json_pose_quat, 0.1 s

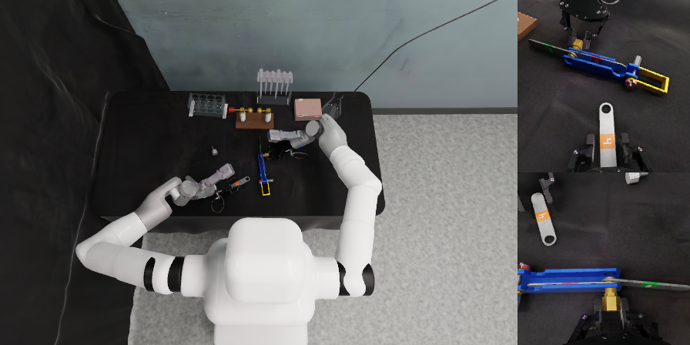R 502 -41 23, -11 70 -70, 99 16 0, 21. L 365 102 34, 38 -64 -67, -86 -51 0, 34. Camera -6 10 1245, 33 -1 -94, 2 -100 1
{"right": {"position": [0.502, -0.041, 0.023], "rotation": [0.294, -0.598, -0.703, -0.250], "gripper": 0.021}, "left": {"position": [0.365, 0.102, 0.034], "rotation": [0.202, 0.794, -0.450, 0.355], "gripper": 0.034}}

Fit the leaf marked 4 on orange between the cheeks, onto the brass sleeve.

{"right": {"gripper": 0.000}, "left": {"position": [0.364, 0.102, 0.026], "rotation": [0.204, 0.794, -0.450, 0.354]}}
